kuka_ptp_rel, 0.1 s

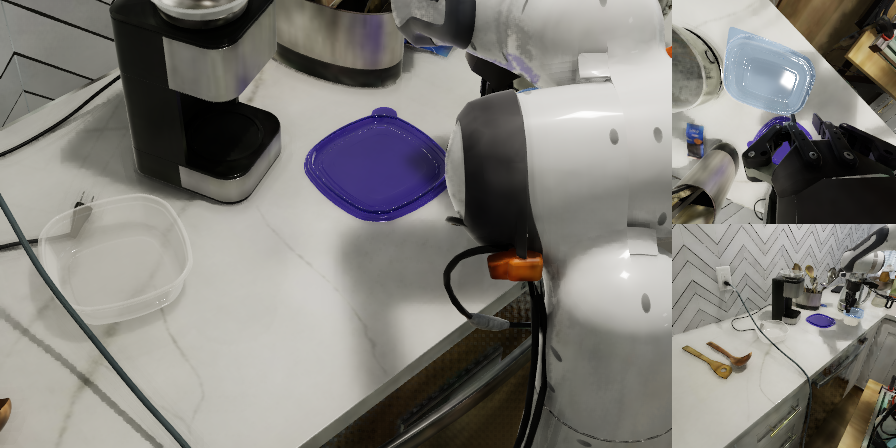R joints -19 3 -28 -118 4 123 -84, 388 -408 107, 0 -1 -100, -55 84 -1, 34. Camera -162 482 1053, 46 -51 -73, -75 -67 0

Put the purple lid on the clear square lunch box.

PTP_REL {A1 0.25, A2 0.33, A3 0.47, A4 -0.23, A5 0.19, A6 0.54, A7 -3.21}
GRIP(33.8)
